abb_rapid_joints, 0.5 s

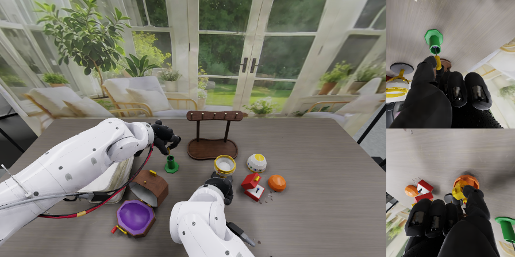R joints -86 -91 53 -92 -120 38 63, 420 -78 52, 4 7 -100, -80 59 1, 21, tips -16 -134 206, -4 -157 196, -10 -118 108, 4 -116 107, 15 -113 96. L joints 45 -60 -33 -72 55 -13 -23, 572 86 118, -13 -22 -97, 93 -36 -4, 9, tips -6 147 194, 0 151 178, -8 128 111, 4 125 96, 20 119 86. Camera 167 -8 616, 73 1 -68, 2 -100 0
T_ROB_R: MoveAbsJ [-86.4,-90.6,52.9,-91.9,-119.8,38.4,63.1], vmax, fine, tool0;
T_ROB_R: g_MoveTo 20.9;
T_ROB_R: Set_thumb [-15.5,-133.5,205.5];
T_ROB_R: Set_index [-4.2,-156.5,196.5];
T_ROB_R: Set_middle [-9.7,-117.7,108.2];
T_ROB_R: Set_ring [4.2,-115.5,106.5];
T_ROB_R: Set_little [15.1,-112.8,96.3];
T_ROB_L: MoveAbsJ [45.2,-59.9,-33.3,-71.9,55.0,-12.7,-23.2], vmax, fine, tool0;
T_ROB_L: g_MoveTo 9.2;
T_ROB_L: Set_thumb [-5.6,146.9,194.3];
T_ROB_L: Set_index [-0.1,151.2,178.3];
T_ROB_L: Set_middle [-8.0,128.3,110.9];
T_ROB_L: Set_ring [4.4,124.9,96.4];
T_ROB_L: Set_little [20.2,118.7,86.2];

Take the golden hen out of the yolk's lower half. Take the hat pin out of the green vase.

T_ROB_R: MoveAbsJ [-87.8,-80.4,52.7,-103.9,-108.2,22.9,58.3], vmax, fine, tool0;
T_ROB_R: g_MoveTo 0.0;
T_ROB_R: Set_index [-4.2,-156.6,196.5];
T_ROB_L: MoveAbsJ [42.3,-57.0,-38.3,-79.3,47.4,-14.3,-29.8], vmax, fine, tool0;
T_ROB_L: g_MoveTo 0.0;
T_ROB_L: Set_thumb [-5.7,147.4,194.0];
T_ROB_L: Set_index [-0.1,151.2,178.4];
